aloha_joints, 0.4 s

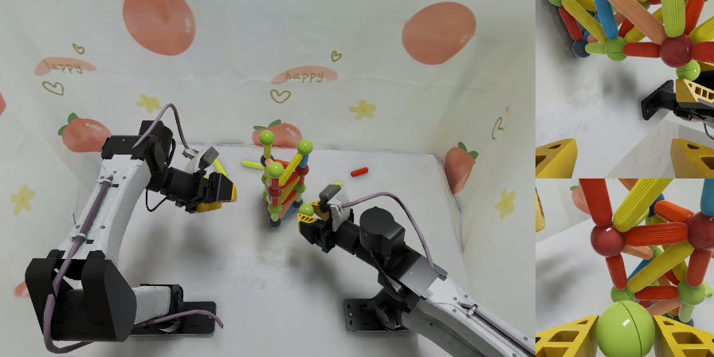R joints 40 26 13 -4 -7 6, 188 -63 173, 64 71 -29, 70 -70 -14, 33. L joints -2 75 63 -77 49 5, 205 118 206, 0 -76 -65, -13 -65 75, 58. Camera -124 20 829, 52 0 -85, -1 -100 -1
[-0.035, 1.306, 1.108, -1.341, 0.862, 0.082, 0.62, 0.704, 0.461, 0.228, -0.066, -0.118, 0.104, 0.35]

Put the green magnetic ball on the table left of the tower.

[0.020, 1.298, 1.032, -1.471, 1.005, 0.309, 0.62, 0.812, 0.653, 0.165, 0.193, -0.246, 0.031, 0.30]
